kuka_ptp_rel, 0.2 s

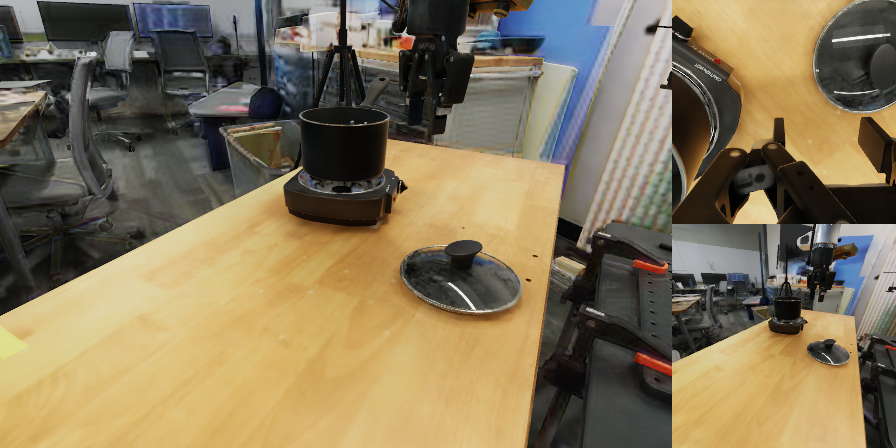R joints -25 -3 32 -140 4 137 -53, 471 52 206, -1 0 -100, -83 56 1, 57. Camera 245 587 331, 52 -73 -45, -81 -59 1

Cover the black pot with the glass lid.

PTP_REL {A1 1.61, A2 -2.39, A3 0.51, A4 -3.91, A5 1.69, A6 1.71, A7 0.27}
GRIP(56.9)
